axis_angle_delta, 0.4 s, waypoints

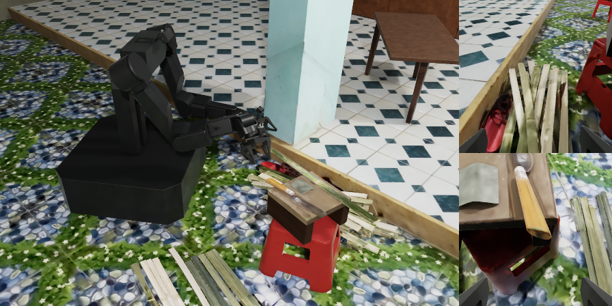R 659 -271 438, 49 -61 -62, -77 -63 1, 69. L 669 94 344, 90 -39 -18, -39 -92 0, 69. Base. Camera 772 -1652 1412, -14 81 -56, 98 17 0

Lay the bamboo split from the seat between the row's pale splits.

right position: 0.0 0.0 0.0; gripper: 7.0
left position: 0.0 0.0 0.0; rotation: 0.88 0.06 0.47 0.1; gripper: 7.0
base: 2.0 0.2 0.6
